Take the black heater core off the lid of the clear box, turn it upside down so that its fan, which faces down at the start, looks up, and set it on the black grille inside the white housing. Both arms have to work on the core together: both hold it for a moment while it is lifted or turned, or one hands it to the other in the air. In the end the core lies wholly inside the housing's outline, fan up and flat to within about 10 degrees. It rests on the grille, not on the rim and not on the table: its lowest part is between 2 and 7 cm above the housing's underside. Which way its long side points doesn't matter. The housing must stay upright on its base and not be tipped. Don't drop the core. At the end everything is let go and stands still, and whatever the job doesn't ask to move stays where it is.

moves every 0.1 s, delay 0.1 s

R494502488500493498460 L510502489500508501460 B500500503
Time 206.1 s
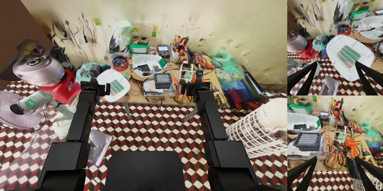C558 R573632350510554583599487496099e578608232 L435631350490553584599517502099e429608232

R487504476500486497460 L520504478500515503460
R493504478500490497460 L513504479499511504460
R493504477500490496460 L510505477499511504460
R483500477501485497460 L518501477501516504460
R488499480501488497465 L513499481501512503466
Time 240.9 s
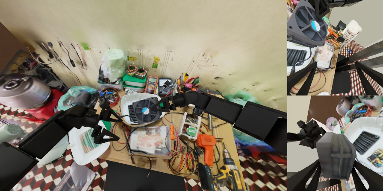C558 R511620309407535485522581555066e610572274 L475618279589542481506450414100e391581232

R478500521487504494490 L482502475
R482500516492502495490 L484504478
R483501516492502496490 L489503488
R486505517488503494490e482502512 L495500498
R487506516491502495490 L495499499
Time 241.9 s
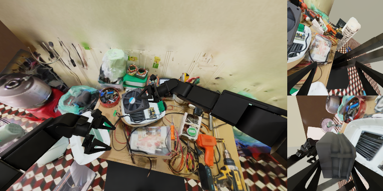C558 R496623321411543482539590522066e596574284 L470619272588544481506450414100e387577225

R498503509495503497490
R499503508494502497490
R499503508494502497490
R498503508494502497490
R499501506496501498490
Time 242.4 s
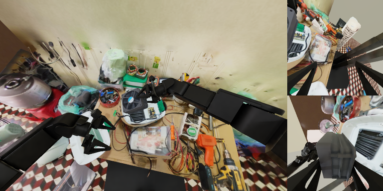C558 R495626323413545482544589511066e593575286 L470619272588544481506450414100e387576225

R501499505e497502500
R502498505e499501499
R501498505
hold
hold
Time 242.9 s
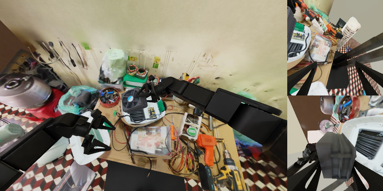C558 R494626324413545482544589508066e591576286 L470619272588544481506450414100e387576225

R502501501
hold
hold
hold
R502511502
R503524502501502500490
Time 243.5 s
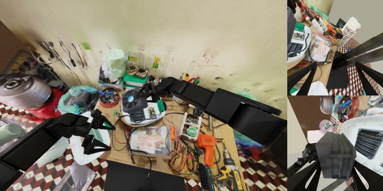C558 R494626324413545481544589509066e591576286 L470619272588544481506450414100e387576225

R502533501499503499490
R503535497498503499490
R501531498
R500526498
R500517498
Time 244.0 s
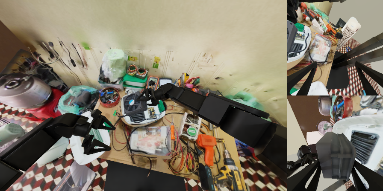C558 R495639325412545484544589508066e586580285 L470619272588544480506450414100e387576225

R500516497
R500516497
R499515496
R499514494
R500512494
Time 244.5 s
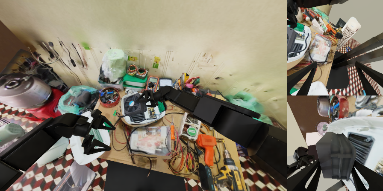C558 R494644326412545485544589508066e581582285 L470619272588544480506450414100e387576225

R501513495
R500510494
R500510494
R500511494
R500510494
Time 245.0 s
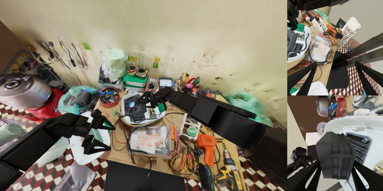C558 R494647326412545485544589508066e579582285 L470619272588544480506450414100e387576225

R500508494
R500505494
R500504495
R499503494
R499503494
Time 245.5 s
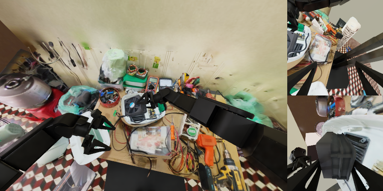C558 R495649326412545485545589507066e578583285 L470619272588544480506450414100e387576225

R499502495
R499501497
hold
hold
hold
R499499499500499500514
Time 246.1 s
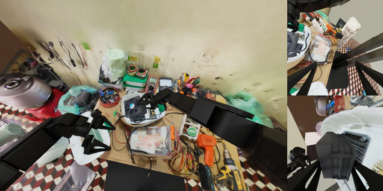C558 R495650325412546484545589507066e578583285 L470619272588544480506450414100e387576225

R499499499500499500507
R499500500500500500506
hold
hold
hold
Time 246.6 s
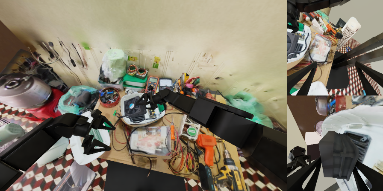C558 R494649325412545484544589508073e577583285 L470619272588544480506450414100e387576225

R502501500499500498515
R501501500500500498515
R501500501501499498522
R500499501501499498514
R502502502501500495508
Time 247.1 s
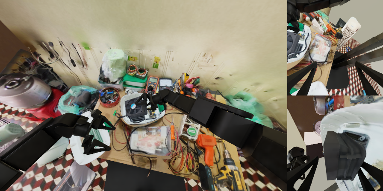C558 R494651325413547483547588508095e577583285 L470619272588544480506450414100e387576225

R502503502502500493500
R504503501502500492500
R508504502502500491500
R512506502502500491500
R517508504503500490500
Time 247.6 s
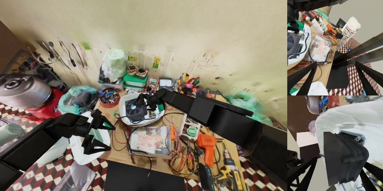C558 R493653324420557484556582510099e577582286 L470619272588544480506450414100e387576225

R520509505502501490500
R520508506502501491500
R518505506502501493500
R517502505501501494500
R519501506501501496500
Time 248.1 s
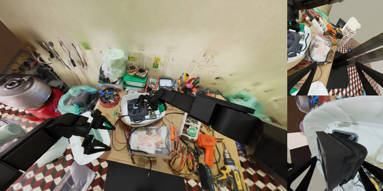C558 R496656324427567485566574512099e578580287 L470619272588544480506450414100e387576225

R522500507501501497500
R523499508501502497500
R522495507501502497500
R517486506
R515478506
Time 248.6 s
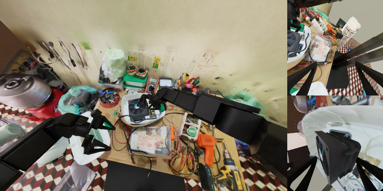C558 R500655325429569486568572512099e582579287 L470619272588544480506450414100e387576225

R514466506
R515459506e530489495
R519453507e533488493
R523453508
R529458508
